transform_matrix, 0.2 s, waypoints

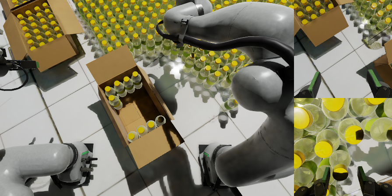R 610 -180 171, -2 0 -100, -99 -10 2, 57. L 349 446 403, 48 1 -88, 1 -100 0, 91. Camera 59 -45 929, 28 4 -96, 1 -100 -4
right matrix: 0.100 -0.995 -0.025 0.610 -0.995 -0.100 -0.004 -0.180 0.002 0.025 -1.000 0.171; gripper: 0.057
left matrix: 0.876 0.011 0.482 0.349 0.009 -1.000 0.007 0.446 0.483 -0.002 -0.876 0.403; gripper: 0.091

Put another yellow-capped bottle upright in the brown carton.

right matrix: 0.099 -0.995 0.000 0.617 -0.995 -0.099 -0.004 -0.179 0.004 0.001 -1.000 0.164; gripper: 0.017
